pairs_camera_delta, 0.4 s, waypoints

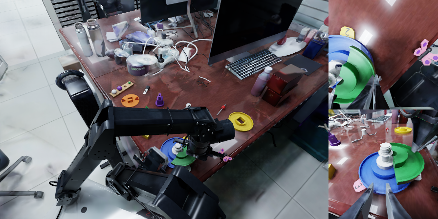R -2 197 667, 60 -29 74, 74 55 -39, 24. L 120 171 651, 7 53 85, 93 28 -25, 3. Camera 654, 0 -66 -75

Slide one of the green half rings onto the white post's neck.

R: position x=+7 y=+14 z=+4 rotation rx=-4.0 ry=+1.4 rz=+0.1 grip=+1 | L: position x=-9 y=-5 z=+3 rotation rx=-0.1 ry=+0.0 rz=+0.0 grip=-3
